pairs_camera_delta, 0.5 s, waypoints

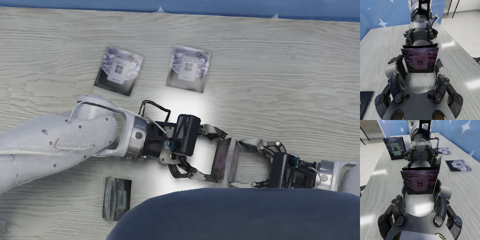R 108 82 980, -95 -18 25, 22 -96 16, 74. L 72 73 980, 95 24 18, -22 96 -16, 74. Camera 1030, 0 -17 -99

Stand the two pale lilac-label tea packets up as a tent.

R: position x=+0 y=+0 z=+1 rotation rx=+0.0 ry=+0.2 rz=+0.0 grip=+13 | L: position x=-1 y=+1 z=+2 rotation rx=+0.0 ry=-0.2 rz=+0.2 grip=+12
